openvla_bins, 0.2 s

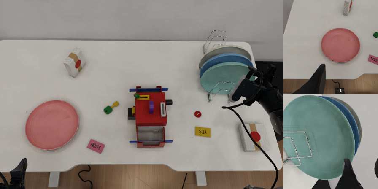R 353 -66 743, -4 -58 82, 28 -79 -55, 37. L -327 163 519, -5 -38 92, 100 -1 5, 100. Camera 854, 2 -44 -90

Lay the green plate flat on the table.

128 128 128 128 128 128 92 128 128 128 128 128 128 255
